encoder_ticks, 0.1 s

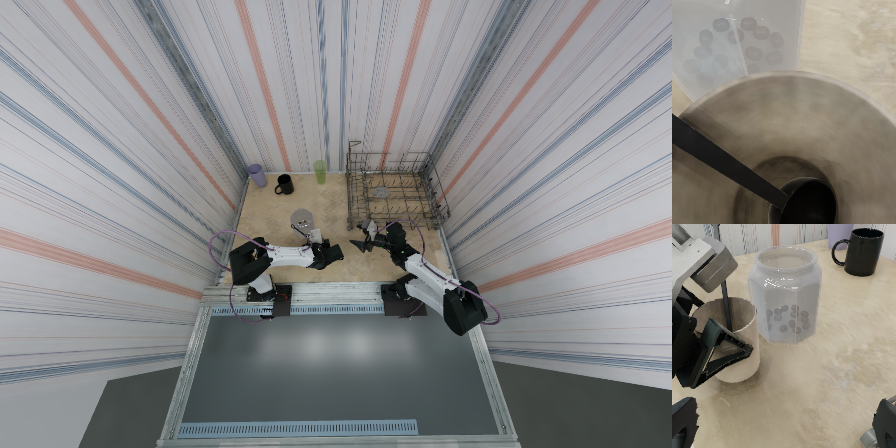R joints 26 53 18 15 -37 -11, 221 -87 179, 42 86 -27, 90 -44 -1, 80. L joints -68 91 45 -33 -51 -77, 225 99 81, 76 19 -62, 24 -97 1, 77. Camera -167 -2 954, 49 0 -87, -1 -100 -1
2347,2651,2256,2220,1632,1917,80,1271,3087,2565,1676,1472,1174,77

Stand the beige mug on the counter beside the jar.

2347,2651,2256,2220,1632,1917,80,1272,3092,2567,1672,1475,1176,71
